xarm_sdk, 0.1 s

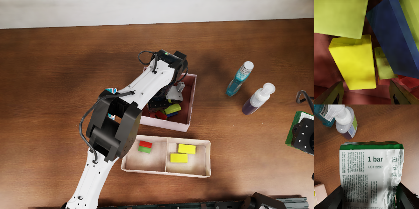R 184 -332 275, 42 -19 -89, -42 -91 0, 49. L 374 37 25, -6 28 -96, -98 -18 1, 48. Camera 65 22 794, 37 -1 -93, -4 -100 -1
right.set_servo_cartesian([184.1, -332.3, 274.6, -179.8, -27.6, -25.2])
right.set_gripper_position(435)
left.set_servo_cartesian([373.6, 37.5, 25.1, 179.4, 16.4, -79.6])
left.set_gripper_position(432)

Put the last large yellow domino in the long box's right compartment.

right.set_servo_cartesian([184.4, -332.3, 274.3, -179.8, -27.6, -25.1])
right.set_gripper_position(320)
left.set_servo_cartesian([372.1, 37.7, 17.3, 179.0, 16.7, -79.7])
left.set_gripper_position(392)
